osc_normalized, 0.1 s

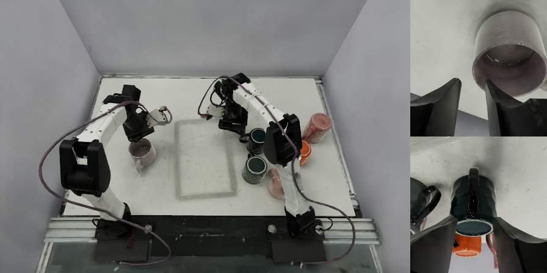R 372 -135 113, -1 -10 -99, 98 -20 1, 42. L 335 291 113, 20 -10 -98, -91 -40 -15, 29. Camera -175 8 962, 51 1 -86, 0 -100 -1

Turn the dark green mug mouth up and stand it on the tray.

[-0.006, -0.010, -0.081, -0.001, 0.009, 0.007, 0.02, 0.000, 0.000, 0.000, 0.000, 0.000, 0.000, 0.30]
